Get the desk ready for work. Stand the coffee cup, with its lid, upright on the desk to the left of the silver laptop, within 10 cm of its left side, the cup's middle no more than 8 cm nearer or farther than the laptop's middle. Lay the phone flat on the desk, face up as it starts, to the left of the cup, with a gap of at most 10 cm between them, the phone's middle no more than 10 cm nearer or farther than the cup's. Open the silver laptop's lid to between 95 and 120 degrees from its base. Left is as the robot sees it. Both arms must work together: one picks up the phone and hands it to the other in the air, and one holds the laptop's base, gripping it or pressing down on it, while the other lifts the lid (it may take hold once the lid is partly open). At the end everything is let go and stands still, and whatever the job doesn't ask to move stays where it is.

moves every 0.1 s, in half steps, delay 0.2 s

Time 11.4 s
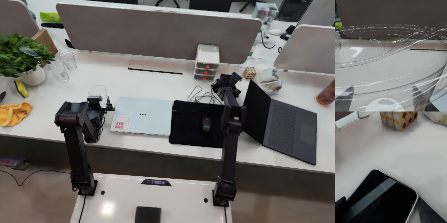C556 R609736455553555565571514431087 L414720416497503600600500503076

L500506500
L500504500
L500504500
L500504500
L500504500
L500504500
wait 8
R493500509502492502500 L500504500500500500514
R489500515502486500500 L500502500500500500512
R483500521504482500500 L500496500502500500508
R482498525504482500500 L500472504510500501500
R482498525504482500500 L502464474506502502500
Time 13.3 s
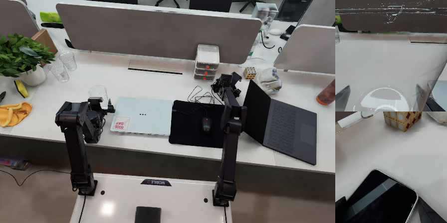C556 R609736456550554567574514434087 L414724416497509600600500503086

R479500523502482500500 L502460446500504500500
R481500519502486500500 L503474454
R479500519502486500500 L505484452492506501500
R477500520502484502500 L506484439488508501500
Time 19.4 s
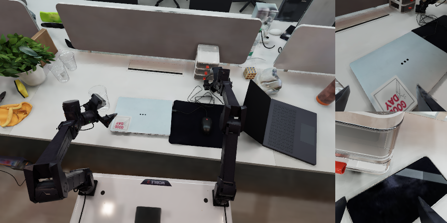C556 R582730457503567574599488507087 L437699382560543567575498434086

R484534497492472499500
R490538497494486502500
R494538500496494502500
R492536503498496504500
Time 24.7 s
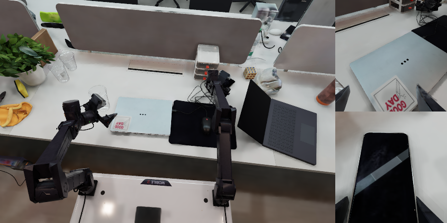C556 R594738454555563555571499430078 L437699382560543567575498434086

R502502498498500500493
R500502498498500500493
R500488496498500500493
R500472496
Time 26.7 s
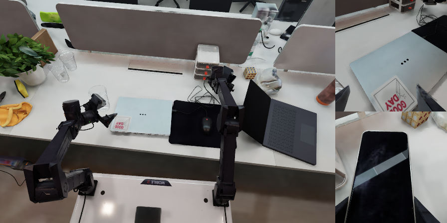C556 R592723447548564560579499438075 L437699382560543567575498434086

hold
R486470463498484498490
R469440426500466498490
R455418423504452500490
R448416433508448501490
R438450436504446502490
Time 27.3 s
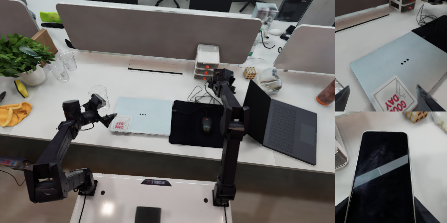C556 R588714435538565566587498452075 L437699382560543567575498434086

R428476437500446502490
R420490443500444502490
R416492447500442502490
R410492448502440502490
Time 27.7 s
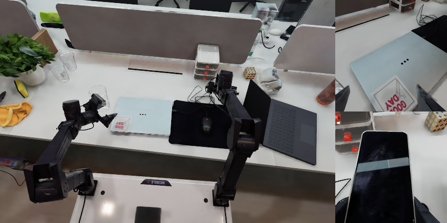C556 R577706421515564575598499481075 L437699382560543567575498434086

R408494448502440504490
R408496446502440504490
R406498446502440504490
R400500446500440504490
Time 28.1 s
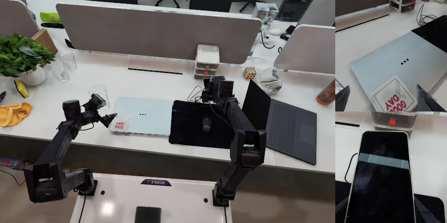C556 R563704410489564576599499515075 L437699382560543567575498434086

R396502443498440504490
R392506443498440504490 L518500497498514502500
R390508443498440504490 L536500494496528506500
R386508445496438504490 L547500487497538508500
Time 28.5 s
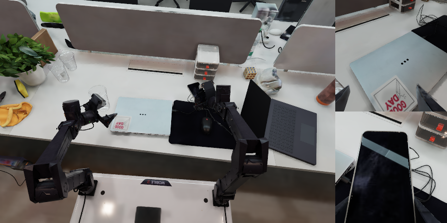C556 R546702400464563569588499547075 L437699382561544566574499432086

R382508446496438506490 L547502483497540510500
R376508448496438506490 L547504483495540510500
R376510448496440506490 L547504483495540508500
R376512446494440506490 L547504481495540508500
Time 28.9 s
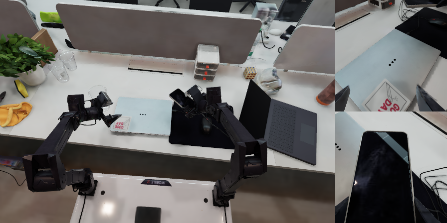C556 R527703391443564552567498575075 L446698381572549548555501417086

R378510446494440506490 L549504481495540508500
R378510444495438508490 L547504481495540508500
R380508442493438509490 L547504479495540508500
R398508447492446507490 L545502479495540508500
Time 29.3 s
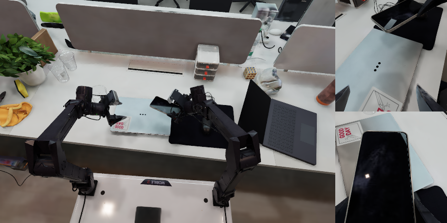C556 R505704384429564530538498593075 L455698379579555528533501405086

R419508451490456507490 L545502479494540506500
R441506460490466507490 L539502479494534506500
R454504465490472507490 L535502480494530506500
R466502470491480509490 L525502482494522504500
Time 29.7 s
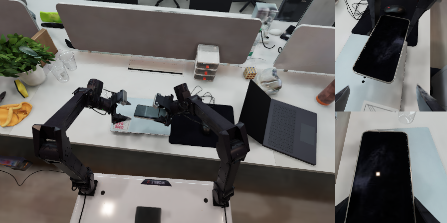C556 R490706378425565511513498599075 L463698377580560507509500400086

R470502472491482509490 L515504485494516504500
R480502477489486509490 L505504490496508504500
R485502479489490509490 L501506492
R489502481489492509490 L500506494
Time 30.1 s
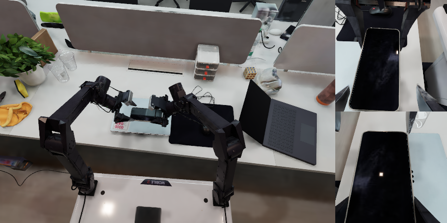C556 R487706377424565507507498600075 L467697376579561498498499400086

R489500481491492509490 L500504496
R489500481491492509490 L500504494
R489500481491492509490 L500504494
R491500485490492507490 L500504496
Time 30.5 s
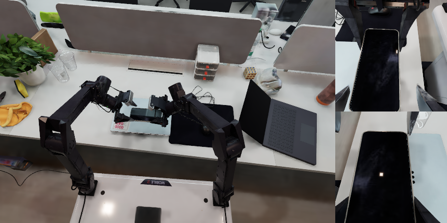C556 R487706376424564506506498600075 L467697376579562498497499400086

R493502488494494504490 L500504498
R498500494
R498498498
hold
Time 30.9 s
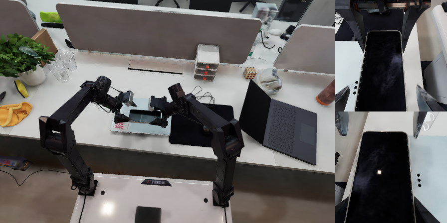C556 R485706375422563501503502600075 L467698375579562497497499400086

hold
hold
L510512501
L518520503
L521520509
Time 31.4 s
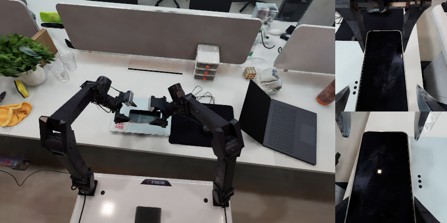C556 R485706374422562501503502600075 L467698375578562496497498400086

L513512509
L507512508
L504512504
L504514504
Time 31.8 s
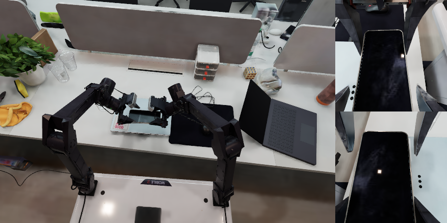C556 R485706374422562501503502600075 L470702376578562496496499400086

L504512504
L504514504
L504514504
L502508504
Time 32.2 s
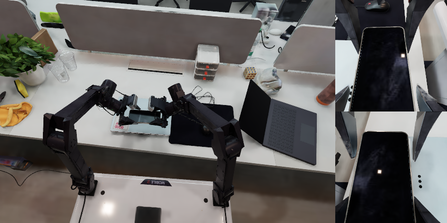C556 R485706374422562501503502600075 L471705375578562496496498400086

L500502504
hold
L500500504500498498460
L500500504500498498460
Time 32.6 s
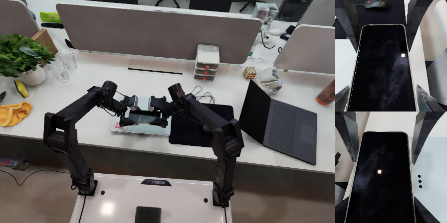C556 R485706374422562501503502600075 L471706375578562496496499400086

L500498504500498498460
L500498504500498498460
L500498502500498498460
hold
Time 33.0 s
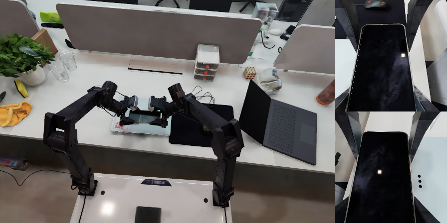C556 R485706375422562501503502600075 L471706376578562496496499400075

hold
hold
hold
R500498498498500500514
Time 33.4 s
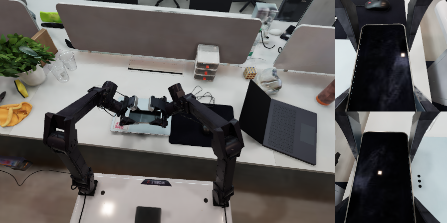C556 R485706375422562501503502600075 L471706376579562496496499400075

R500498498498500500511
R500502498500502498508
R506512502500504494500 L506494498
R508512503500504494500 L506494498
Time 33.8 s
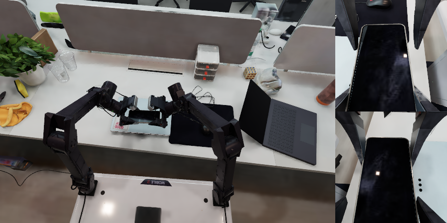C556 R484705374420560500501502600085 L470707376578562497499497400075

R508508503500504496500 L506494498
R530490498500510498500 L466496498502486498490
R552470493500516500500 L426498499502470498490
R535478488502528502492 L408500498500460500490
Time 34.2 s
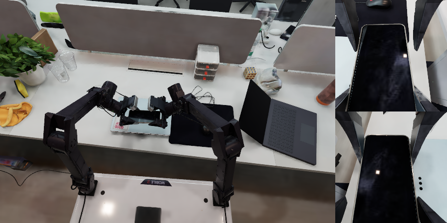C556 R486705373421562501504503600086 L469707375578562499500498400075

R507504480502534504492 L413506494500460500490
R483520479502538506489 L417510487498460500490
R477516483505542510493 L415510488500458502490
R477514485507544512489 L415510488500458502490
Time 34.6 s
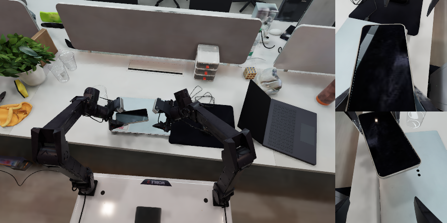C556 R491704369422561515520502598077 L453707374577561517523498403075

R477514487509544511492 L415512488500458502490
R479514489509546509489 L413514488498458500490
R479514489507546510492 L413512488498458502490
R479516491507546512489 L415512486498460502490
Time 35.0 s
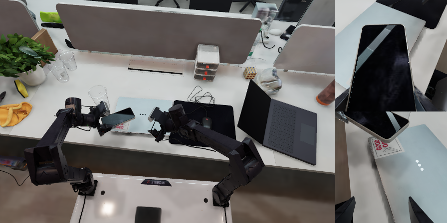C556 R486710363428557539547499588062 L435709370568561541553499415075

R481518491509546511493 L415512484498460500490
R482518495509546511489 L415514484498460500490
R482522495509546509492 L417512485498460500490
R482524499509546509487 L417514493500460500490
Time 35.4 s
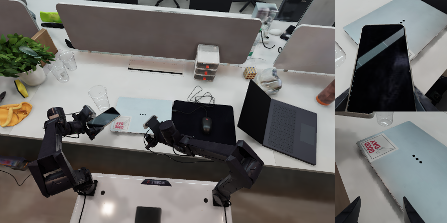C556 R481715358438552559568498573048 L418711367553562558574499433075

R484526499509546509491 L416518502500460500490
R484528503509546507486 L417522515500460500490
R482526505511546507490 L416526528498458500490
R483528509513546509486 L415534544498456502490
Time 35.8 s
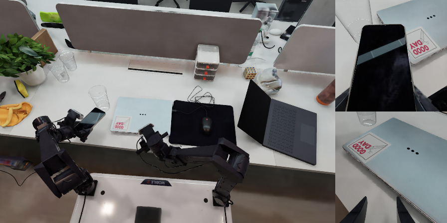C556 R477721356455548575585497553032 L403713367537561570589498454075

R485532511512548507490 L413536554498454502490
R485532513512548507487 L414536564500454502490
R487534511510546505491 L416536570502456504490
R493534509510542503493 L430534569502464504490
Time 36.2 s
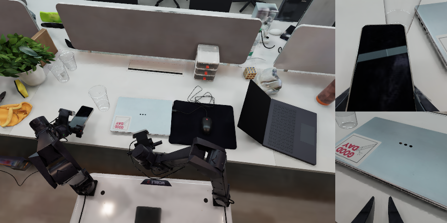C556 R472728357475541588596497528014 L389721375519563576598497479075

R494532506508538501500 L444532568502472506490
R500522504508528501494 L467528570502484506490
R506514502506520500500 L479526572504492506490
R508506501506512500500 L490526569504498506490
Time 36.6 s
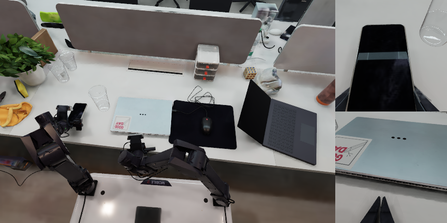C556 R469734358492538592600498509002 L382728385508564577600496493075

R508502501504508498500 L496526568503500508490
R506498504504506498500 L493520545503498508490
R506498502504504498500 L485514521505494508490
R508500501504504498500 L481514509504492506490
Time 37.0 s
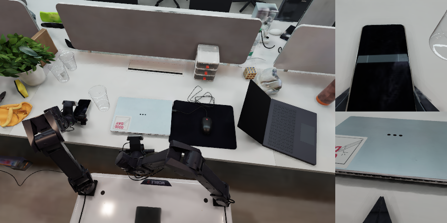C556 R468735358497537593600499504000 L384736398510564576599496490075

R508500501504504498500 L482516507502494506490
R506500502 L484512503500494506490
L488512499498494504490
L488512497496494502490
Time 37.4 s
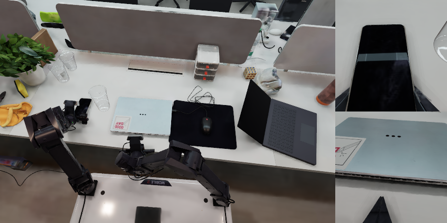C556 R469735359498536593600498502000 L383737399509562578600498490075

L488512497496494502490
L490512495496494502490
L490512495496494502490
L490510495496494502490
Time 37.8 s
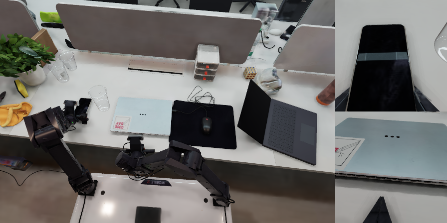C556 R469735359499535594600498502000 L383737399509561579600498490075

L490510495496494502490
L492510495496494502490
L494508494496496500490
L496508494
